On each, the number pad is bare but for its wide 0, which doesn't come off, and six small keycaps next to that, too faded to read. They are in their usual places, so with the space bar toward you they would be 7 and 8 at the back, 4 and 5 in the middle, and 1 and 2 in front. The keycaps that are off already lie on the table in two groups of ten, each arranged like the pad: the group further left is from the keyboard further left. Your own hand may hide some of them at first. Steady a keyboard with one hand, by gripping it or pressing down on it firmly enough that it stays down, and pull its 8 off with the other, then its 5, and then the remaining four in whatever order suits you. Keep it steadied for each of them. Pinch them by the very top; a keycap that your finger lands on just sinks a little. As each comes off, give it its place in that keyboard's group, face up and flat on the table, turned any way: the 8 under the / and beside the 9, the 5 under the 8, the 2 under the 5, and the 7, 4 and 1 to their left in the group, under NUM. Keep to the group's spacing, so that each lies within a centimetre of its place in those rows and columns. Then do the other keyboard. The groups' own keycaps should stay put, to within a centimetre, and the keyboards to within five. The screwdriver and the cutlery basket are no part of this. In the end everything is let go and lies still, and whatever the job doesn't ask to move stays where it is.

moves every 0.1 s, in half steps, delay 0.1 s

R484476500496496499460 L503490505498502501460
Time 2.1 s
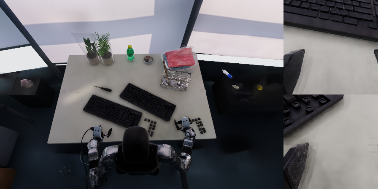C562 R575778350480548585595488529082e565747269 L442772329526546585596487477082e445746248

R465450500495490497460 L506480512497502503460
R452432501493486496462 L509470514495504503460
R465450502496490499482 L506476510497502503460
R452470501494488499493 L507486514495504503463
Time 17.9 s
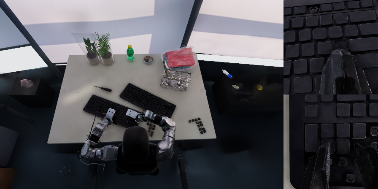C562 R485778345449585516533502594029e545734322 L455779356531566568590503456000e428743284

L492552457476498505500
R502504500500502498471 L492552457474498504500
R502504499500502498471 L492552457474498504500
R502494500499502496485 L492552457474498504500
R500482502499500498487 L492552457476498505500
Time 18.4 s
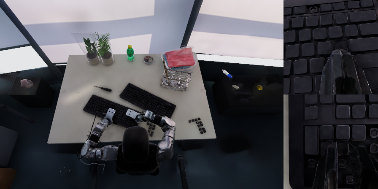C562 R485778345449584517534501594014e545734322 L455779356531566568590503456000e428743284

R501470502499500498487 L492552457476498505500
R501462502500500500487 L492552457476498505500
R529468490 L492552457474498504500
R549476474499496504490 L492552457474498504500
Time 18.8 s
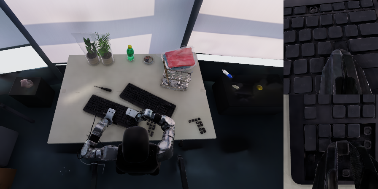C562 R486775345452586517535501594014e546733323 L455779356531566569590503456000e428743284

R545482476501496504490e559484485 L492552457475498502500
R540484470501492506490e558480481 L492552457476498505500
R546490463499492506490 L491552459476498505500
R556492462499492506490 L491552459476498505500
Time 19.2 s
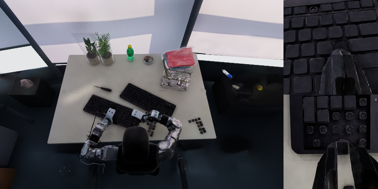C562 R498773342452586517534500594014e556730319 L455779356531566568590503456000e428743284

R557490460501492506490 L492552457475498502500
R557488466503492507490 L492552457476498505500
R554488470503494505490 L491552459476498505500
R531508481503494507490 L492552457476498505500
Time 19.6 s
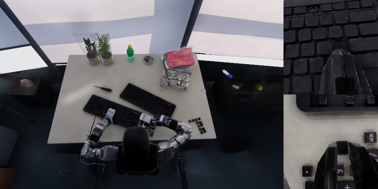C562 R511774335452587514532503595014e568727311 L455779356531566569590503456000e428743284

R511532488504494507490 L492552457474498504500
R499542498505496505490 L492552457474498504500
R501542502 L492552457474498504500
R497524503 L492552457476498505500
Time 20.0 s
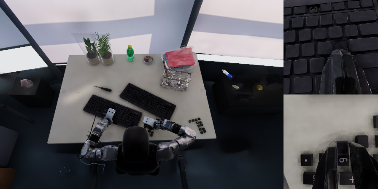C562 R514779332450585514530503595014e572727305 L455779356531566568590503456000e428743284

R498512501 L492552457476498505500
R500506500 L492552457476498505500
R502506499 L492552457475498502500
R498500500 L492552457474498504500
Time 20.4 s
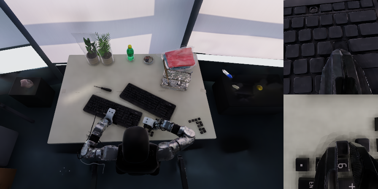C562 R513781333448584515530502596014e571728305 L455779356531566569590503456000e428743284

R494494501 L492552457474498504500
R496496501499502498514 L491552459476498505500
R498496500498502500506 L492552457476498505500
R498496500 L492552457476498505500
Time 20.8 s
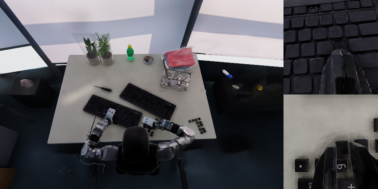C562 R513781333450586515530501595019e571728306 L455779356531566568590503456000e428743284

R496496501 L492552457477498503500
R496496501 L492552457475498502500
R496496501 L492552457474498504500
R498496501 L491552459474498504500
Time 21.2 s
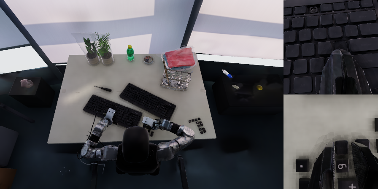C562 R513781333450586514530502595020e571728307 L455779356531566569590503456000e428743283

R487470503 L491552459476498505500
R474444506 L492552457476498505500
R449452509500500500510 L492552457476498505500
R434478509496502499510 L492552457476498505500
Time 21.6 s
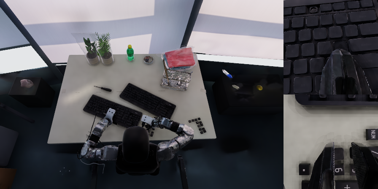C562 R509775335449585516530500595022e568728310 L455779356531566569590503456000e428743283

R436496512496504499505 L492552457474498504500
R443502517497506495500 L492552457474498504500
R438502520499506496500 L492552457474498504500
R438504518499506498500 L492552457476498505500
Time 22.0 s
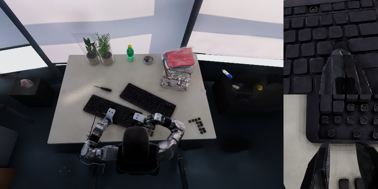C562 R496772337449584515531501595029e557732318 L455779356531566569590503456000e428743284

R451510517499506498500 L492552457476498505500
R459512515499506498500 L492552457477498503500
R466510515e465490517 L492552457475498502500
R473508512e474486514 L492552457474498504500
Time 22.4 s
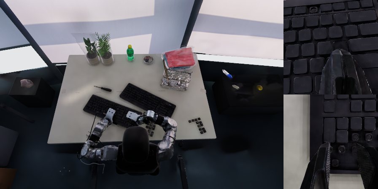C562 R486773340449585516533502594029e547733322 L455779356531566569590503456000e428743283

R482506506 L492552457474498504500
R492512498 L491552459476498505500
R498514500 L491552459476498505500
R500514500 L492552457474498504500
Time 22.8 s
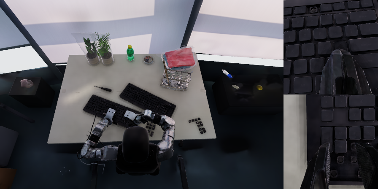C562 R483775341450585516534502594029e545732323 L455779356531566569590503456000e428743283

R501518502 L492552457474498504500
R502518500 L492552457474498504500
R504518501 L492552457476498505500
R502512500 L492552457476498505500
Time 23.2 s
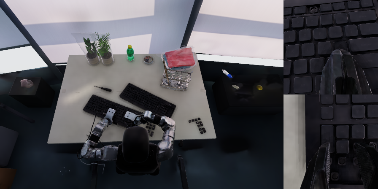C562 R483777340450585516534503594029e545733322 L455779356531566569590503456000e428743284

R501506502 L492552457476498505500
L492552457474498504500
L492552457475498502500
L492552457475498502500
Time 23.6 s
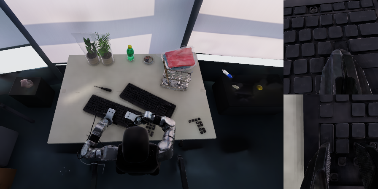C562 R484778340450585516534502594029e545734322 L455779356531566569590503456000e428743283

L491552459476498505500
L491552459476498505500
L491552459476498505500
L492552457476498505500
R500502500500502498471 L492552457476498505500
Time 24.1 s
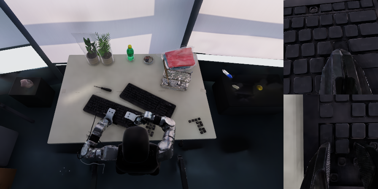C562 R484778340450585516534502594029e545734322 L455779356531566569590503456000e428743284

R500502500500502498471 L492552457474498504500
R498490500500500500485 L492552457474500504500
R497478505500500500487 L492552457474500504500
R497468503500500500487 L492552457476498505500
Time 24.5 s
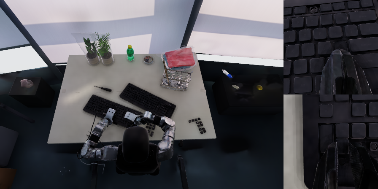C562 R484778340450585516534502594014e545734322 L455779356531566568590503456000e428743284

R499460504500500500487 L492552457476498505500
R526468487 L491552459476498505500
R550478471500496502490 L492552457474498504500
R547486468499494504490 L492552457474498504500
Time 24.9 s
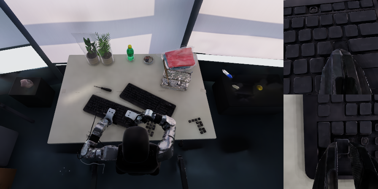C562 R487774341452586517535501594014e547732322 L455779356531566569590503456000e428743284

R544486463501492504490 L492552457474498504500
R548490460501492504490e564482472 L492552457476498505500
R559492460501494504490e572476463 L492552457476498505500
R556492455499492506490 L492552457476498505500
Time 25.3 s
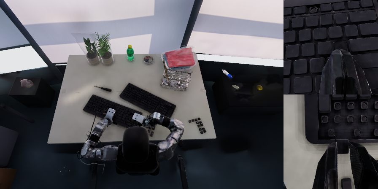C562 R499773336452586517534500594014e559730317 L455779356531566568590503456000e428743284

R556496452497492505490 L492552457475498502500
R556492462501492504490 L492552457477498503500
R533512475503494505490 L492552457476498505500
R513536487503494505490 L491552459476498505500
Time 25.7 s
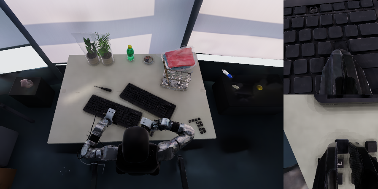C562 R511773328451586514532503595014e570726308 L455779356531566569590503456000e428743283

R499546494503496505490 L492552457474498504500
R500546500 L492552457474498504500
R498528501 L492552457474498504500
R500514500 L492552457474498504500
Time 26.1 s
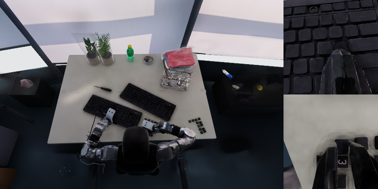C562 R512780327449585514530502595014e572728304 L455779356531566569590503456000e428743283

R500504498 L492552457476498505500
R499502496 L491552459476498505500
R496498499 L492552457476498505500
R492492500 L492552457474498504500
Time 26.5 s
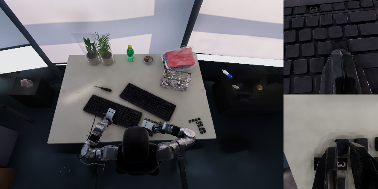C562 R512781327449585515530501595014e572728304 L455779356531566569590503456000e428743283

R492492500498500500514 L492552457474500504500
R494494501498500500506 L492552457474498504500
L492552457476498505500
L492552457476498505500
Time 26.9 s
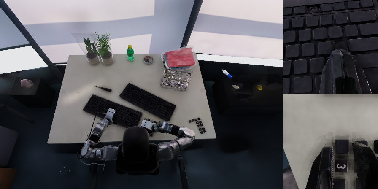C562 R511780327450585514530502595021e571729305 L455779356531566569590503456000e428743284

L492552457474498504500
L492552457474498504500
L492552457474498504500
R490472508 L492552457476498505500
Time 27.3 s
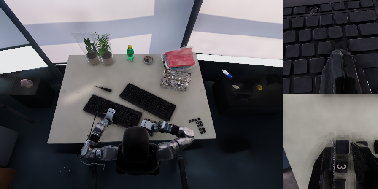C562 R511780327450585514530502595020e571728306 L455779356531566568590503456000e428743284

R482446516 L492552457476498505500
R463452528500502500510 L492552457476498505500
R449476535498502500510 L492552457475498502500
R454496537496504499505 L492552457475498502500
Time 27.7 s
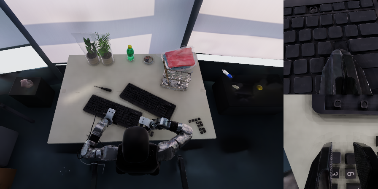C562 R505773332449584515529501596027e567727311 L455779356531566569590503456000e428743284

R461502544497506497500 L492552457476498505500
R454506547497506497500 L491552459476498505500
R457504545 L491552459476498505500
R460506550501506496500 L492552457474498504500
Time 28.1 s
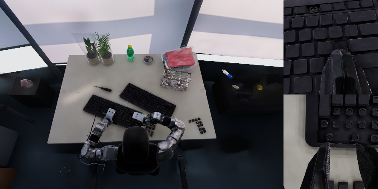C562 R495772339448584514531503595029e557729319 L455779356531566569590503456000e428743283

R457504554501506496500 L492552457476498505500
R456502549 L492552457474498504500
R465506545 L492552457474498504500
R472510539 L492552457474498504500
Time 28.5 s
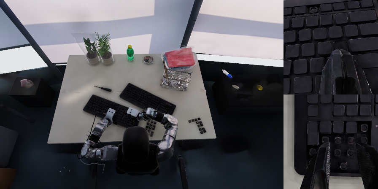C562 R487772346450585514532503595029e547728324 L455779356531566569590503456000e428743283

R474508533 L492552457476498505500
R479506530504504499500 L492552457476498505500
R490508518 L492552457476498505500
R497512512 L492552457475498502500
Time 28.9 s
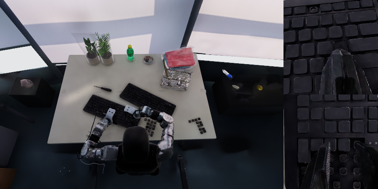C562 R482774351450585515534503594029e541728326 L455779356531566569590503456000e428743284

R501512506 L492552457475498502500
R503514505 L492552457474498504500
R500512502 L491552459476498505500
R500514502 L489552458476498505500
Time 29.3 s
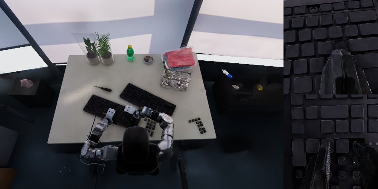C562 R483777351451585516535502594029e541729325 L455779356531566569590503456000e428743283

R501510502 L492552457476498505500
R500504502 L492552457476498505500
L491552459476498505500
L492552457474498504500
